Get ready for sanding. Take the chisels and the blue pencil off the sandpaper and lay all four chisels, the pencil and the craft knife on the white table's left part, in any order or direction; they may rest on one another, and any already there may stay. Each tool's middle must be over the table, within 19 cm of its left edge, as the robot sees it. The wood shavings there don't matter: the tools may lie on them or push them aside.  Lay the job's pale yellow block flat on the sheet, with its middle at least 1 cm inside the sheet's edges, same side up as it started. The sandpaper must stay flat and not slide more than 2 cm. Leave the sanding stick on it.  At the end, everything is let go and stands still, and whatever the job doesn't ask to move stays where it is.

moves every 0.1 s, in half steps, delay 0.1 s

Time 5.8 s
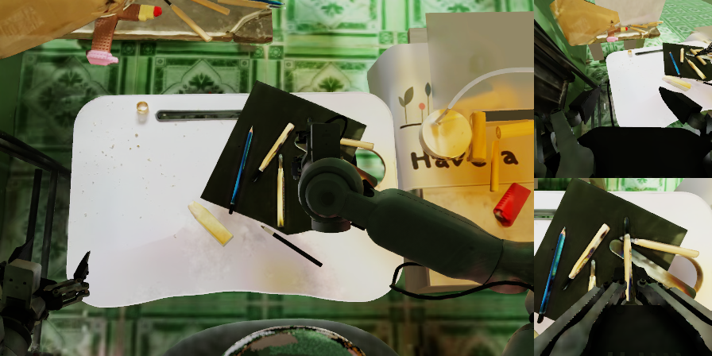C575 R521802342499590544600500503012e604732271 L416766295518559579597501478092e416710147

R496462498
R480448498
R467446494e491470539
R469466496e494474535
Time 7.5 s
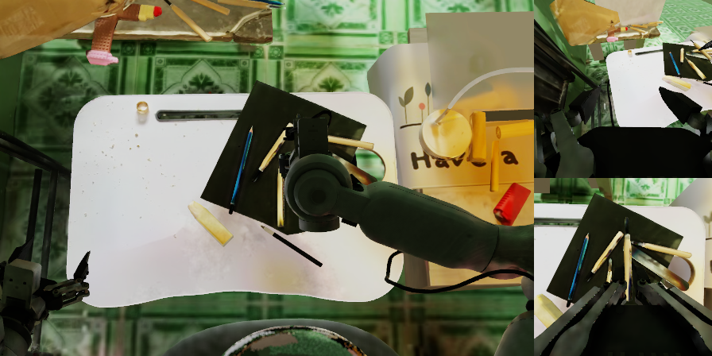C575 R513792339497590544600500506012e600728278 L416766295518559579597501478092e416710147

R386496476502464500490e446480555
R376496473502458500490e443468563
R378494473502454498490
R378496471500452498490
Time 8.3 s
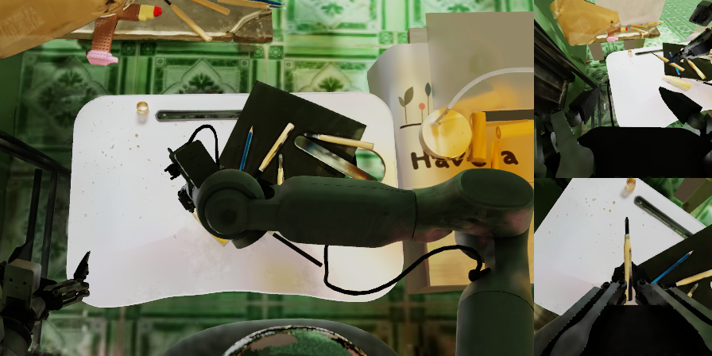C575 R463790326471590534578501563012e574722296 L416766295518559579597501478092e416710147

R387522480502464498490
R420544486502476498490
R457562497502488498490e451480514
R490560501e474472515
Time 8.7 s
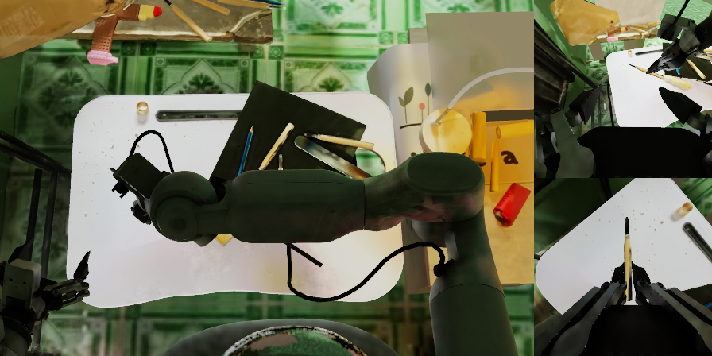C575 R443795321464589527562501579012e559718300 L416766295518559579597501478092e416710147

R503538510
R505518507502502498516
R502508504500502500516e490466515
R500502502500500500514e492464517
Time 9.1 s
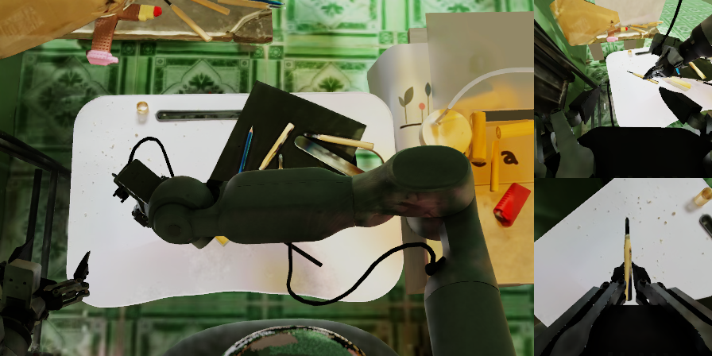C575 R442802321465590527561500579017e556715302 L416766295518559579597501478092e416710147

R505500509504498498505
R502502504
hold
hold
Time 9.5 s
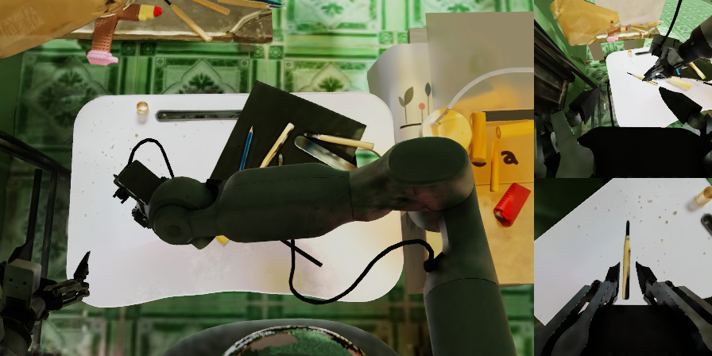C575 R442802322465590527561500579026e555711304 L416766295518559579597501478092e416710147

hold
R502468502
R504438502
R544426517500494502500e551428524
R588436528500488502500e591410523
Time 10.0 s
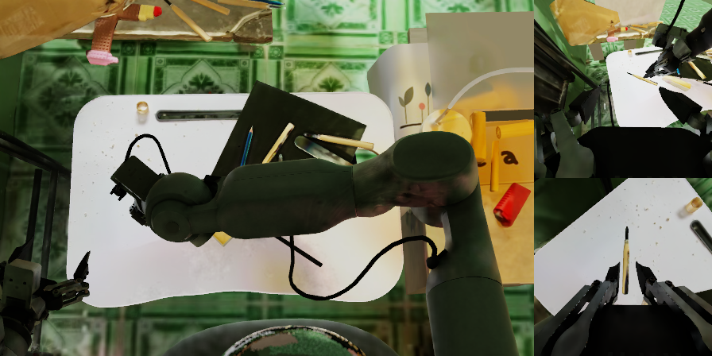C575 R443795322465590526560500580026e559707305 L416766295518559579597501478092e416710147

R626464543502486498500
R631486536502484498500
R637500536500482498500
R637502536500482498500e610428475
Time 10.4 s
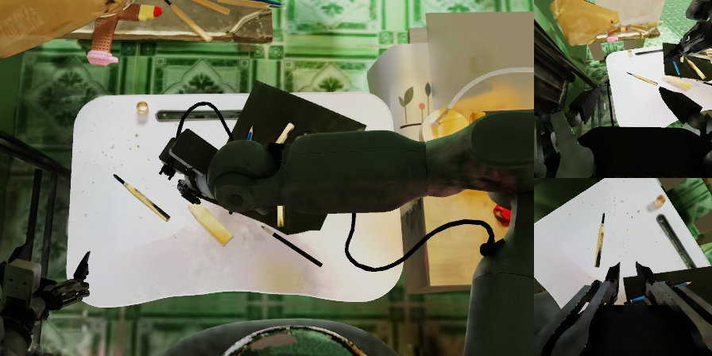C575 R465788329461589523551500586026e579693306 L416766295518559579597501478092e416710147

R638502538500482498500e599422470
R640502539500482498500
R642504539500484498500
R640504541500484500500
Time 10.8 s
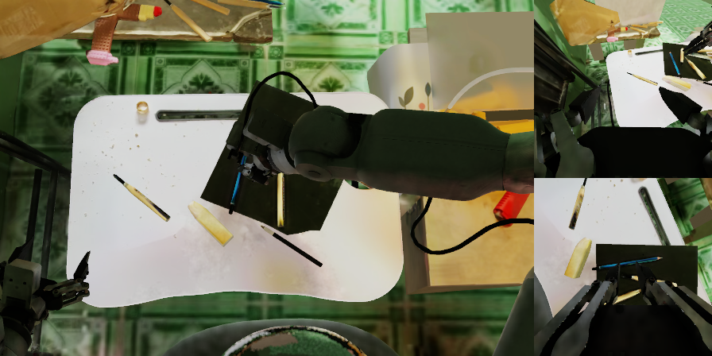C575 R494789337458590516536500593026e600679299 L416766295518559579597501478092e416710147

R640504543500484500500e558442461
R642506545502486498500e548450462
R640504545502488496500
R636504542500490498500
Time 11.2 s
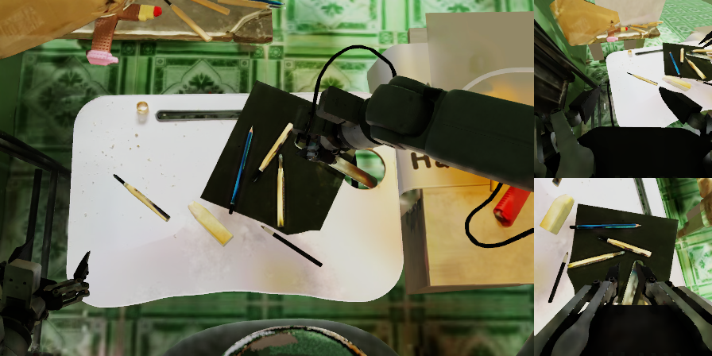C575 R517789343456589511524500597026e610671292 L416766295518559579597501478092e416710147

R609502537500494498500
R586504530500496498500
R544500517e516508484
R523500509e513510488
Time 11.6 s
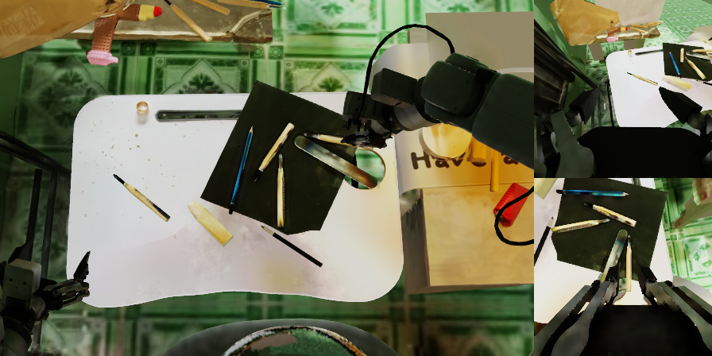C575 R537790350457590508518500598026e616669288 L416766295518559579597501478092e416710147

hold
hold
hold
hold
hold
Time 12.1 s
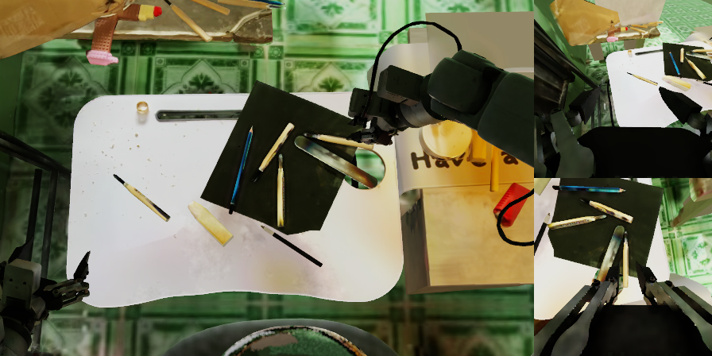C575 R537789350457590508519500598026e617670287 L416766295518559579597501478092e416710147

hold
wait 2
R502524496
R503548494500496500500
R505560493
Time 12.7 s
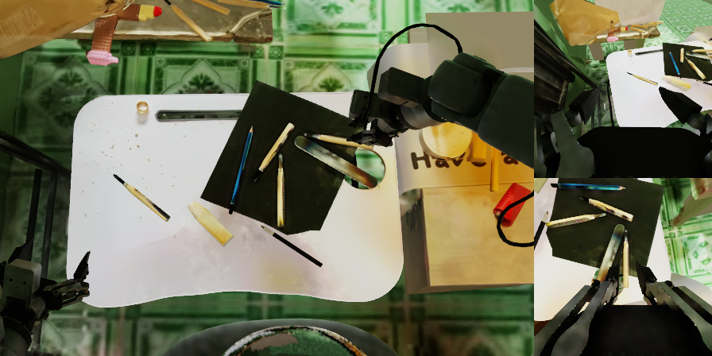C575 R537792349456590508518500598026e617671287 L416766295518559579597501478092e416710147

R502556496500496500500
R500542498
R500530500
R498514502502500500474e498516500
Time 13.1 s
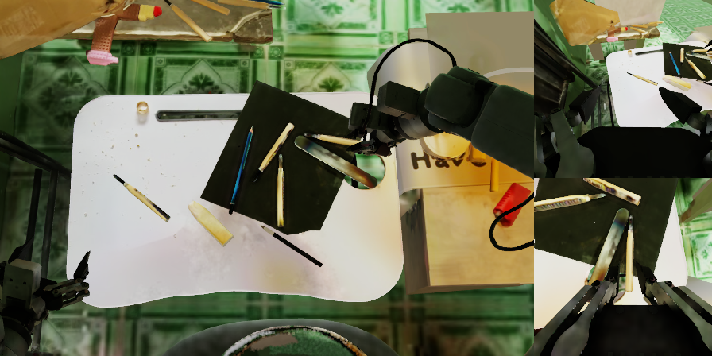C575 R538802348456590507517500599026e615676289 L416766295518559579597501478092e416710147

R498506502502500500474e502512498
R498500502500500500482
R498500502500500500489
R498500502500500500489
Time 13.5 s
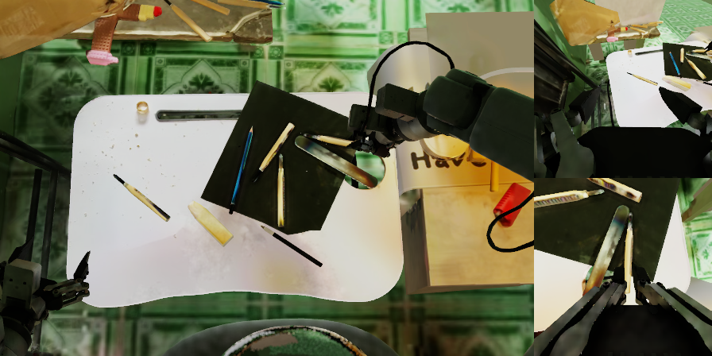C575 R538803348456590507516500599012e615677289 L416766295518559579597501478092e416710147

R498500502500500500489
R498480502
R498460500
R483444496
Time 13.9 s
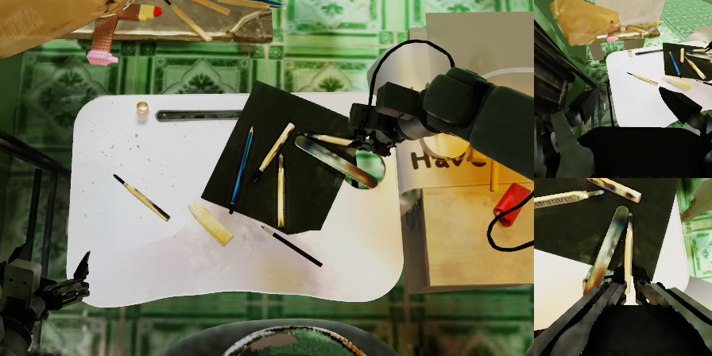C575 R538801348457590507516500599012e615676288 L416766295518559579597501478092e416710147

R470442487
R474462489
R489484495
hold
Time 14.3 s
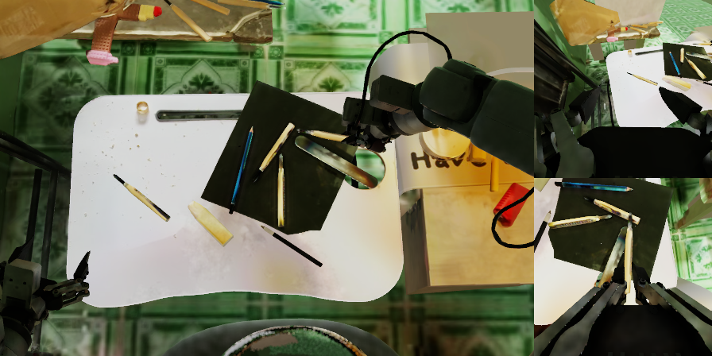C575 R534793347456590507516500599012e616672287 L416766295518559579597501478092e416710147

Re505508495
Re505508495
hold
hold
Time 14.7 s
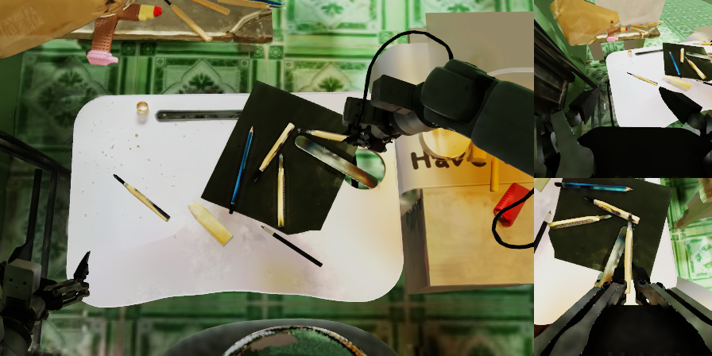C575 R534792347456590507517500599012e617673287 L416766295518559579597501478092e416710147

R466500482
R432498468
R387496447
R370494439
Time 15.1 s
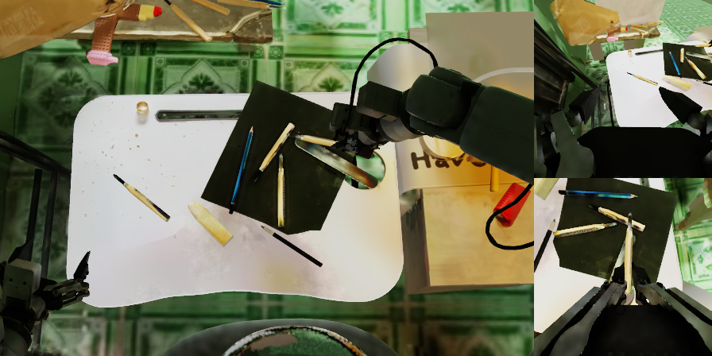C575 R527792344457590508518500598012e615674288 L416766295518559579597501478092e416710147

R361494432500494502490
R363494432500494502490
R363494432498494500490
R365494434
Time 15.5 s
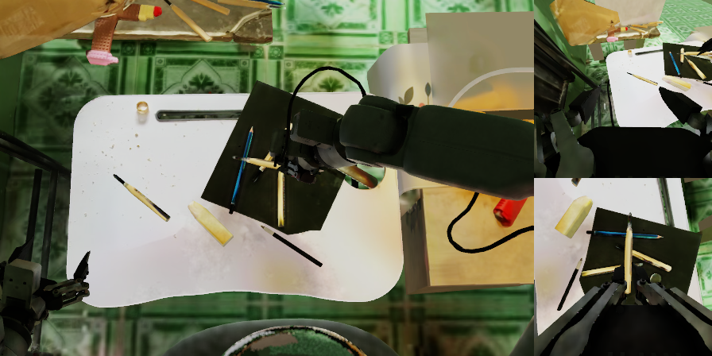C575 R498792331457590508517500599012e603679297 L416766295518559579597501478092e416710147

R364492438
R365494436e407522544
R363494434500494502490e396518541
R368494438502494502490
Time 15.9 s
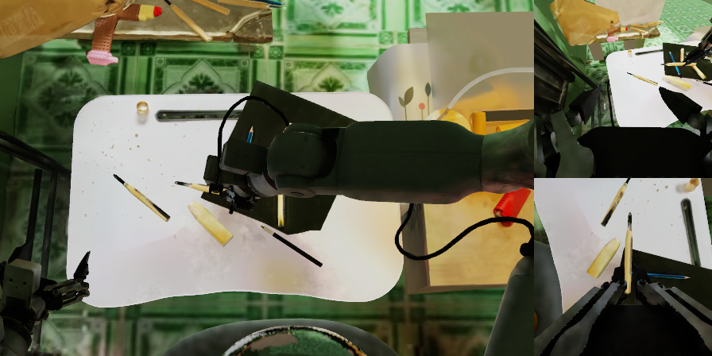C575 R472791319457590507515500599012e586685305 L416766295518559579597501478092e416710147

R368504441
R368516441
R404542457e397526511
R440564473e418514506
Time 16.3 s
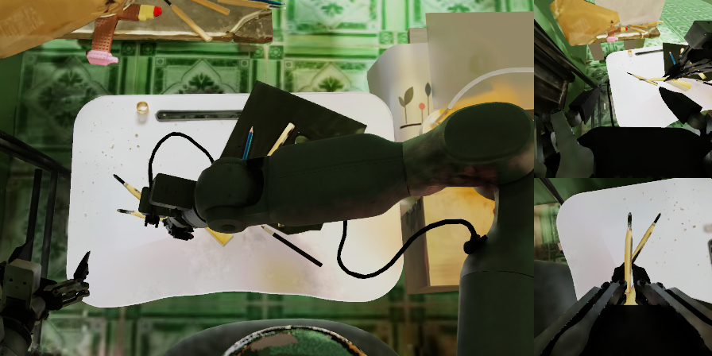C575 R451793308456590506514500599012e568691309 L416766295518559579597501478092e416710147

R482562498
R494544501
R496520502500498500516
R496506500498498500516e480480504
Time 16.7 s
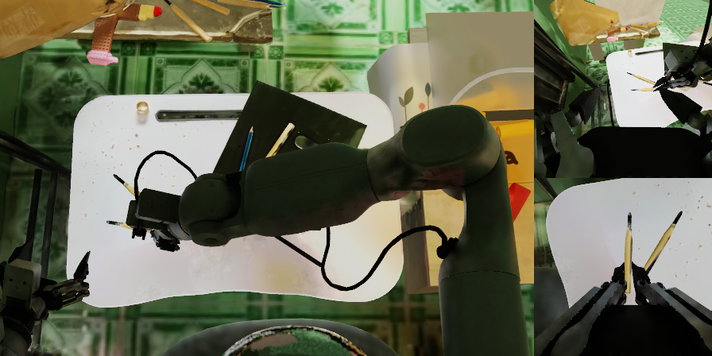C575 R447803306457590506514500599013e559693310 L416766295518559579597501478092e416710147

R494500501500500500514e482478504
R497498504502500500505
R496500498
R496498498
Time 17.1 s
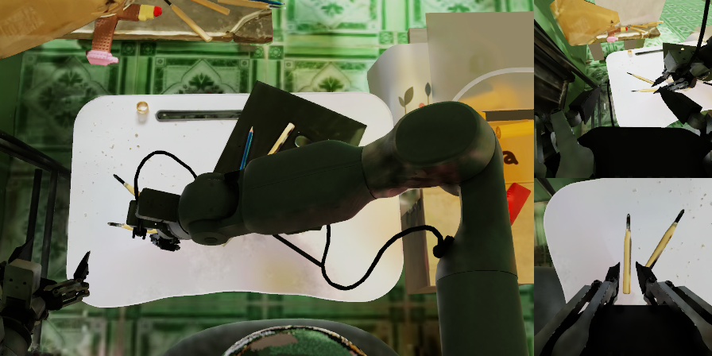C575 R446803307456590506514500599026e557691310 L416766295518559579597501478092e416710147

hold
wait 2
R498472500
R500444500
R538432495500508502500
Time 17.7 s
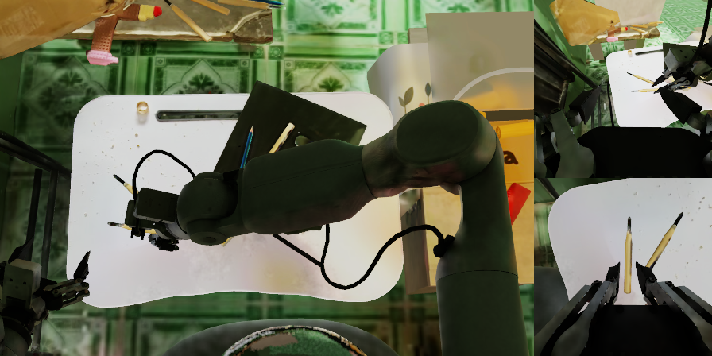C575 R446800306456590506513500599026e559689310 L416766295518559579597501478092e416710147

R580438492500516500500
R612464480498520498500e594448493
R618478476500522500500e595452486
R632498476500524498500
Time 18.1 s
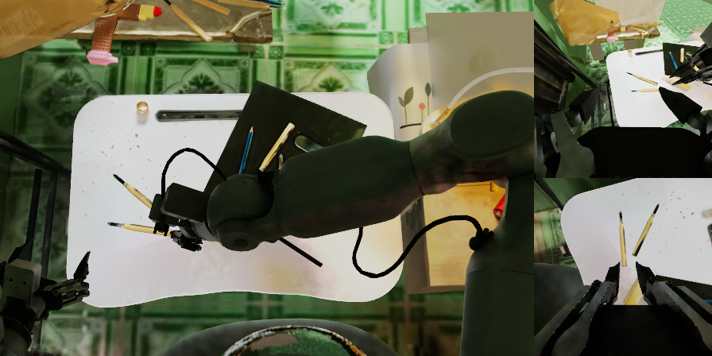C575 R461790306457589512526500597026e573682309 L416766295518559579597501478092e416710147

R632504472498526500500
R628504474498526500495
R628506472498526500495e605486451
R622504473498522500500e600486446
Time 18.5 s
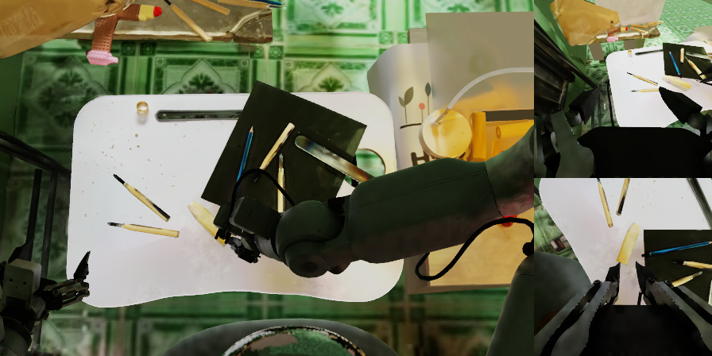C575 R486790303460589520543499590024e594679302 L416766295518559579597501478092e416710147

R618504476498520498500
R595502482498516498500
R573502485498510500500
R537500491
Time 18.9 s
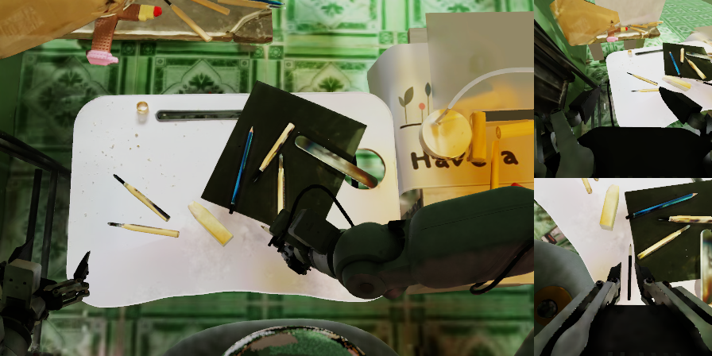C575 R508791300463590525554499584022e611677292 L416766295518559579597501478092e416710147

R515500494
R500498496
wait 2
R502522498
R502546500
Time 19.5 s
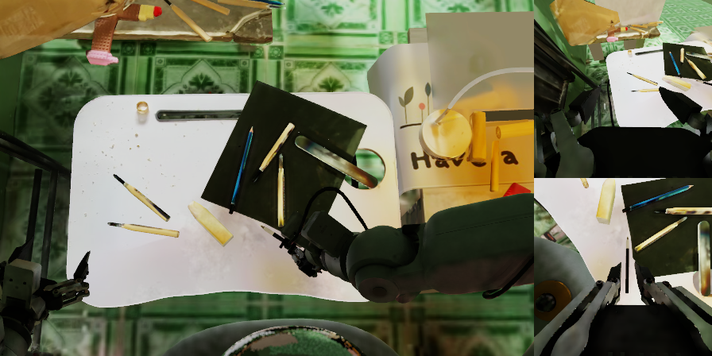C575 R510792299463589525555500583022e614677290 L416766295518559579597501478092e416710147

R504560498
R504556500
R504544500
R502532500e496528500
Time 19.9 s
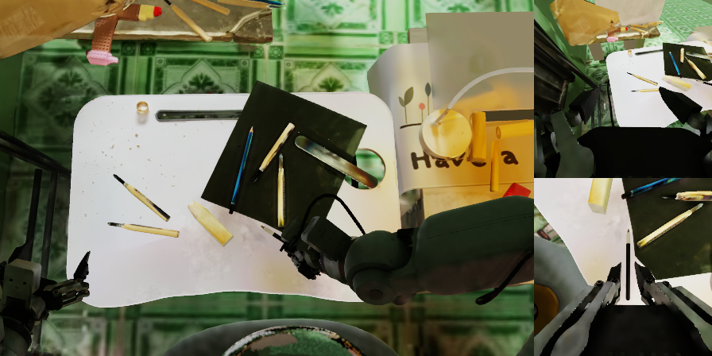C575 R511802299463590525555500583022e612682291 L416766295518559579597501478092e416710147

R500516498500502500478e500520498
R500506500500502500478
R504504502500502498486
R502502500500500498494
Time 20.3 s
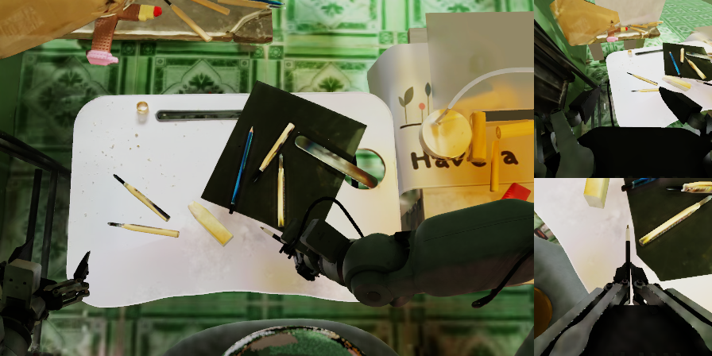C575 R510804299463589525556500583007e611684291 L416766295518559579597501478092e416710147

R502502500500500500494
R500502500500500500494
R502480500
R502458500
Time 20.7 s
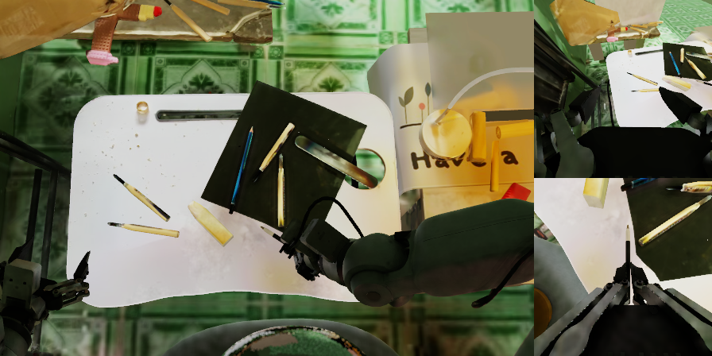C575 R510804299463590525556500583007e611684291 L416766295518559579597501478092e416710147

R482438502
R466432502
R470456502
R484480500
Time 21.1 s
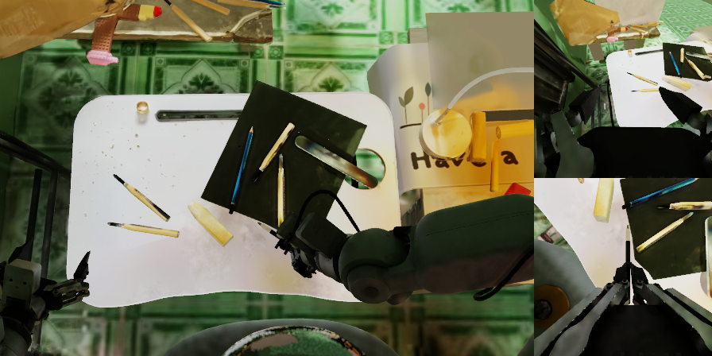C575 R508794299464590525557500582007e612680291 L416766295518559579597501478092e416710147

R498496498
R498496498
R498498498
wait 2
R462496501500494500494
R428496501500488500494
R390494503500480500494
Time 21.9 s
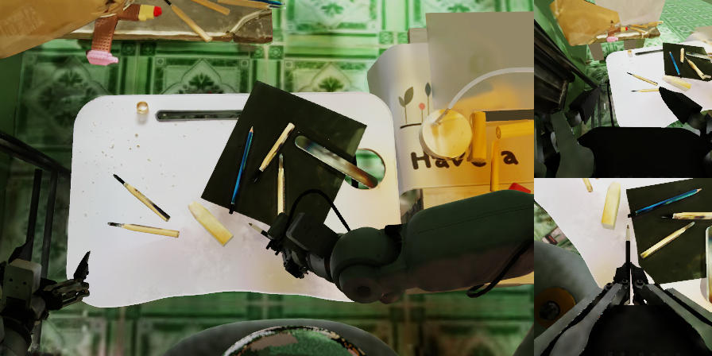C575 R503792299463590524554500584007e607680294 L416766295518559579597501478092e416710147

R375496503500476500494
R364492506502474502494
R366496506502472502494
R366496506500470500494
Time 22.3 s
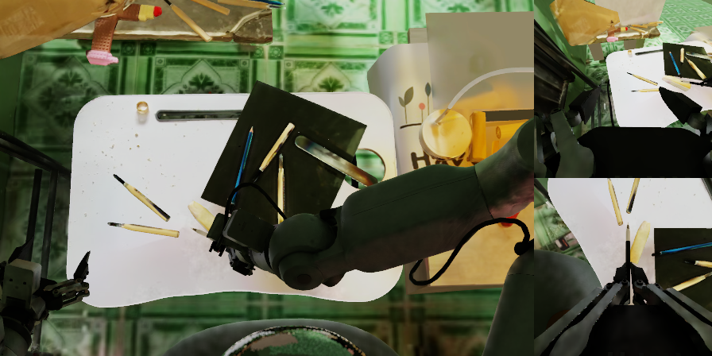C575 R478791298459590517538500592007e586682305 L416766295518559579597501478092e416710147

R366496510500472500494
R367508514502476502494
R369520514504478502494
R412548509502486500494e405524501
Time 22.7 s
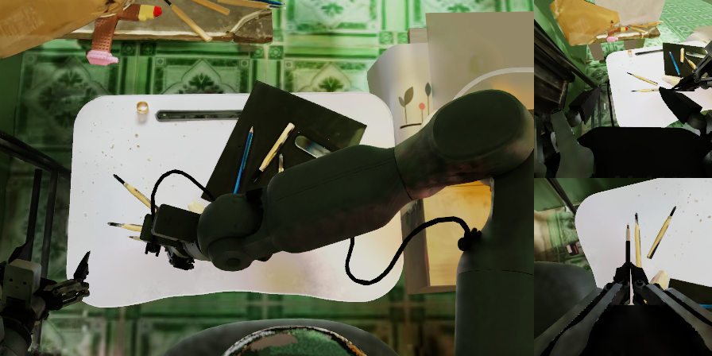C575 R451792298456590508519500598007e564683310 L416766295518559579597501478092e416710147

R451566510500492500494
R489564509
R497542504
R498520502500502500515
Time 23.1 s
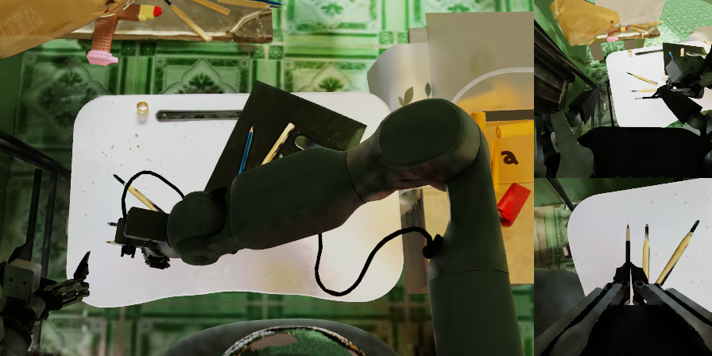C575 R442802299456590506513500599007e552688310 L416766295518559579597501478092e416710147

R498508500500500500515
R498502502500500500512
R500502500500500500505
hold
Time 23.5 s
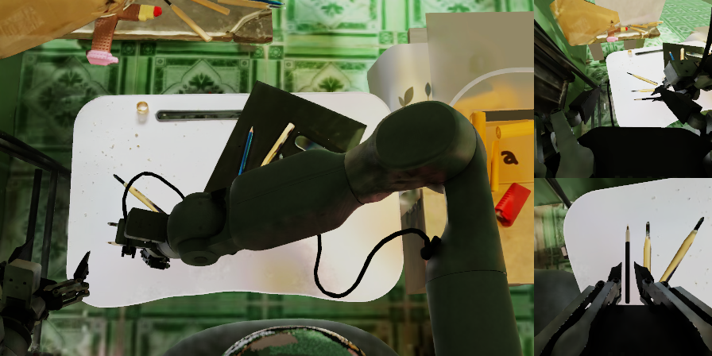C575 R442803299456590506513500599020e551689310 L416766295518559579597501478092e416710147

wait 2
R500472500
R500442500
R521410504502508502500 L524508513500500500487
R547396506502516504500 L548516526500500500487e472512519
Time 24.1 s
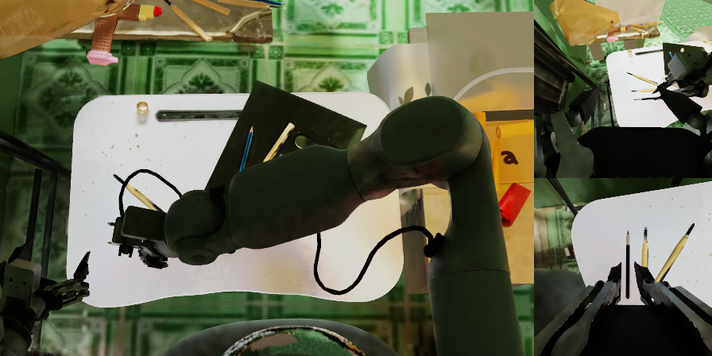C575 R443796299456590507515500599021e554685311 L417767295517559579598501478091e415710148

R585414500500518504500 L584522546502502498476e458532539
R611436499500520504500 L606528558500502498483
R629460496498522504500 L616530562496502498476
R630472494498524504500e623458469 L616526562492504501483
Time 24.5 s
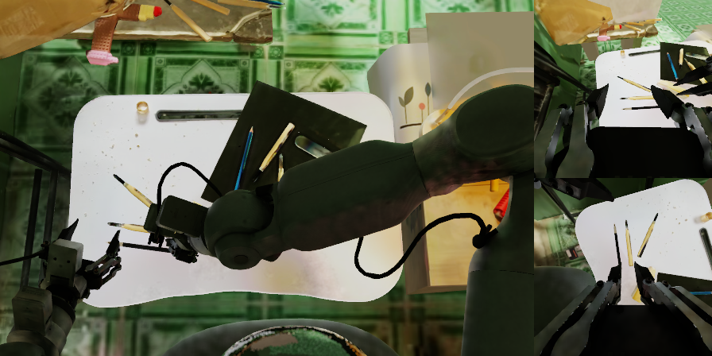C575 R460781301456588514529499596021e573677309 L432773304516561578598501479067e409718156

R634484496500526502500e620464457 L595520551490504501475e452568599
R634488496500526502500 L574512541490504501483e390514620
R634490496500528504500 L565518534484504504476
R635490498500530504500 L567524534481504506483
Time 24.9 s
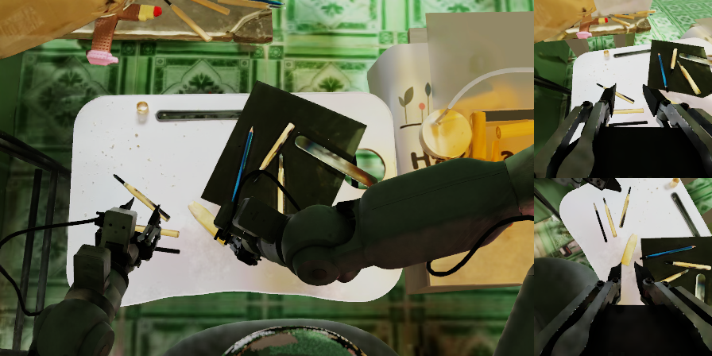C575 R486778302457587523546499589021e598672300 L449777314516567573598500478041e397729179

R634490496500530504500 L569524538481504506483e421498697
R633488498502530504500 L567522540481504506490e457504691
R633488498502532504511e623510354 L572524544479504509495
R631490498500532504511e614516331 L578526549477502509500
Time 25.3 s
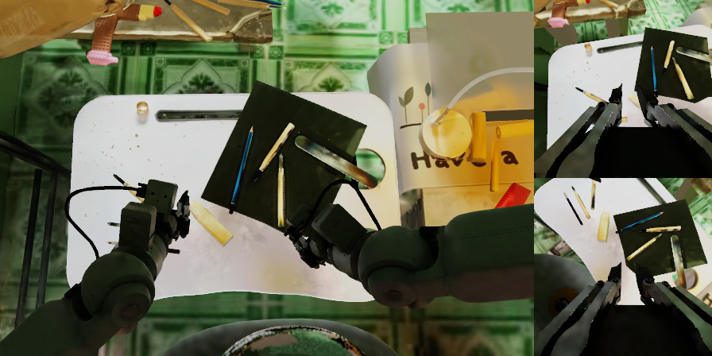C575 R513776303461585534564499577022e623671279 L463782321515578561597500477022e383730216

R632492496500532504516 L592530557475502507500e552516693
R633492498500532504511 L597532565475502507500e573508687
R631490500500530504515 L577526557483502508500
R631488504502530504510 L556522546489500505500
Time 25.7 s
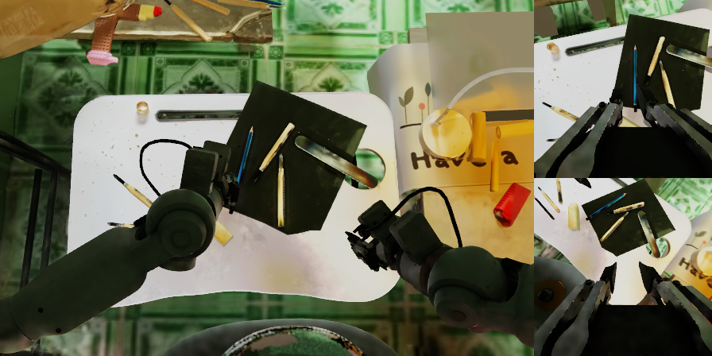C575 R540774303467584543578499562039e640674242 L482787331512588546597499476022e393733250

R631488504504528503514 L525516521492500503500e523486554
R633490504504528503510 L505506509e492466537
R634490508502526502514e472480368 L495502505
R630492508502524500510e475456410
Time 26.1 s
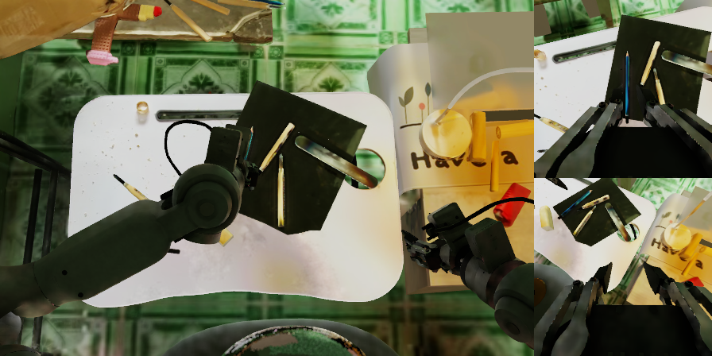C575 R568772304473582551589501546056e640678202 L487790335511590542597500475022e398731262

R608494507502516498514 Le485468522
R583496502502512498510 Le481458528
R545498503500506500506 L494498503
R518500502e498484498
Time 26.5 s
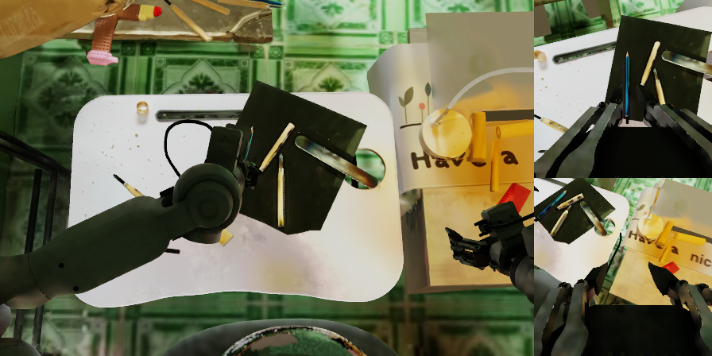C575 R582771305478582553592500539069e637673191 L487790335510590542597500475022e396727265

R506500499e501484506
hold
hold
hold
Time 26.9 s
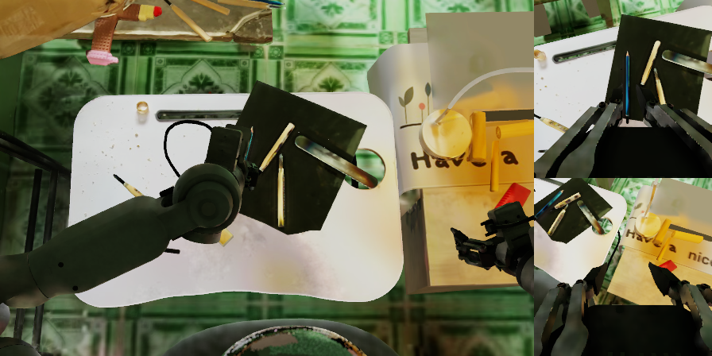C575 R584771305478582553592500538069e637671191 L487790335510590542597500475022e396727265

hold
hold
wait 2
L502522500
L502546502
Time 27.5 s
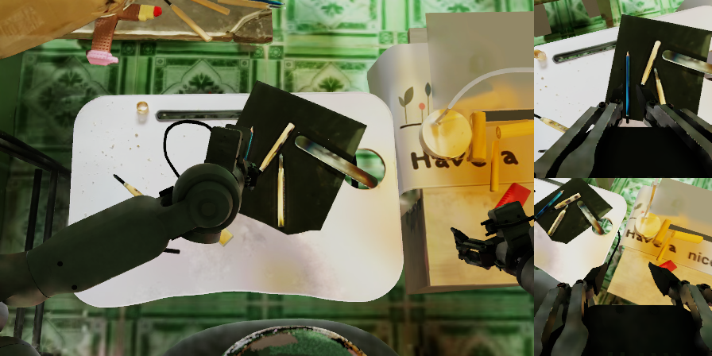C575 R584771305478582553592500538069e637671191 L487790335511590543597500475022e396726266

L498562498e497492506
L496562498e495484513
L492544503
L494534501
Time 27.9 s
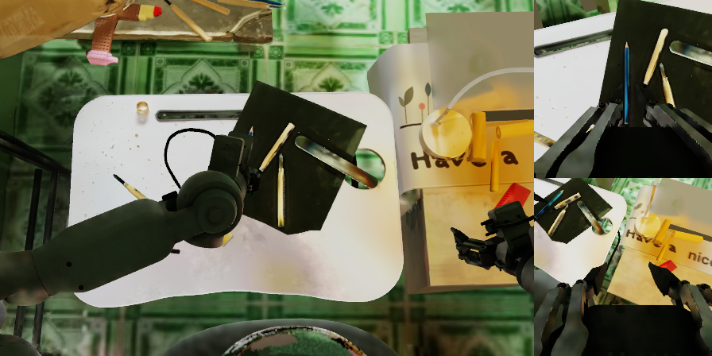C575 R584771305478582553592500538069e637671191 L488800335511590542597500475022e396725266

L498516502500502500478
L500508498500502500478e497488508
L496502500500500502486e497488510
L498502500500500502495
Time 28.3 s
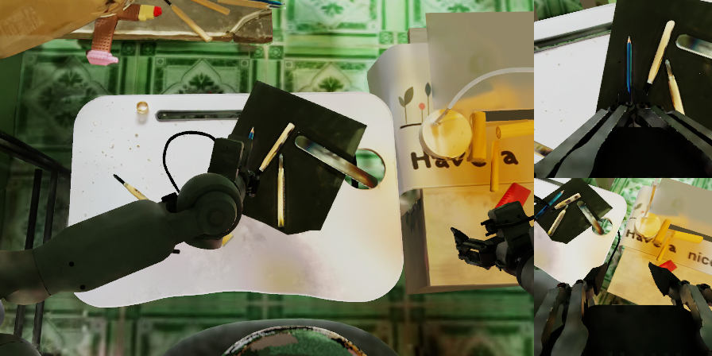C575 R584771305478582553592500538069e637671191 L487803335511590542597500474006e396724267

L498502500500500500495
L500502500500500500495
L498482500
L498460500
